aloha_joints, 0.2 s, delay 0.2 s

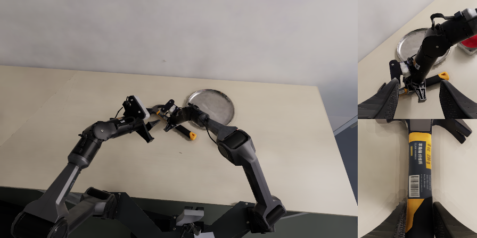R joints 33 140 -105 17 32 -29, 423 90 18, 27 42 -86, 83 -55 -1, 27. L joints -13 61 -47 -48 37 71, 275 136 299, 62 -59 -52, -75 -63 -19, 44. Camera -112 27 959, 50 2 -86, 8 -100 2
[-0.228, 1.070, -0.821, -0.845, 0.649, 1.240, 0.45, 0.568, 2.438, -1.824, 0.301, 0.562, -0.507, 0.27]

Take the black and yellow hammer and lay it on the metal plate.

[-0.236, 1.145, -0.874, -0.845, 0.693, 1.323, 0.43, 0.564, 2.383, -1.823, 0.285, 0.607, -0.508, 0.00]
